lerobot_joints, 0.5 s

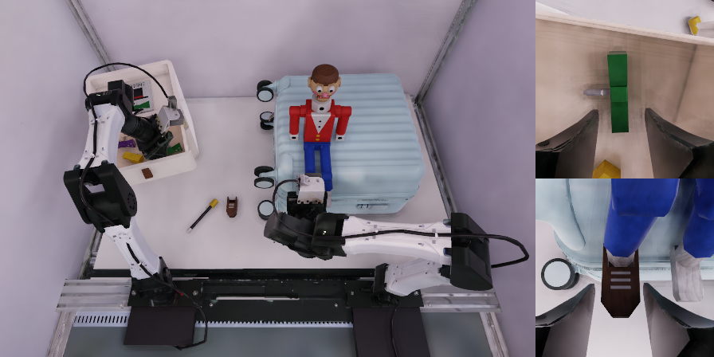R joints 75 74 52 -41 63 58, 197 -89 188, 92 -2 -40, -1 -100 2, 45. L joints 11 109 104 -78 28 72, 378 328 188, 22 -45 -87, -90 -45 1, 41. Camera -198 -24 971, 52 4 -85, 1 -100 -4
{"right_j1.pos": 75.3, "right_j2.pos": 73.6, "right_j3.pos": 52.2, "right_j4.pos": -41.4, "right_j5.pos": 63.0, "right_j6.pos": 58.3, "right_grip.pos": 53, "left_j1.pos": 10.9, "left_j2.pos": 108.8, "left_j3.pos": 104.3, "left_j4.pos": -77.6, "left_j5.pos": 28.1, "left_j6.pos": 72.1, "left_grip.pos": 48}

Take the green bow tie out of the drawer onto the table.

{"right_j1.pos": 75.3, "right_j2.pos": 73.6, "right_j3.pos": 52.2, "right_j4.pos": -41.4, "right_j5.pos": 63.0, "right_j6.pos": 58.3, "right_grip.pos": 53, "left_j1.pos": 10.8, "left_j2.pos": 108.3, "left_j3.pos": 104.0, "left_j4.pos": -77.0, "left_j5.pos": 28.1, "left_j6.pos": 72.1, "left_grip.pos": 47}
